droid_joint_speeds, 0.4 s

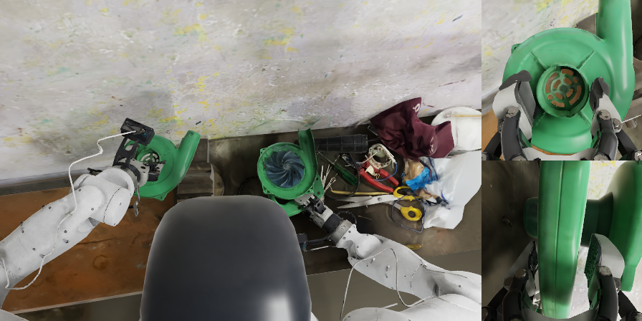R joints -56 -29 6 -82 -122 45 -7, 405 -212 69, 72 68 -11, 10 5 99, 57. L joints 30 -28 -32 -125 25 31 -58, 463 187 283, 65 -21 -73, -41 -90 -11, 64. Camera 56 -31 1208, 39 -2 -92, -6 -100 -1

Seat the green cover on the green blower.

[-0.10, 0.00, 0.13, -0.01, -0.04, -0.04, -0.02, 1.00, 0.00, -0.01, 0.01, 0.00, 0.01, 0.01, 0.00, 0.81]
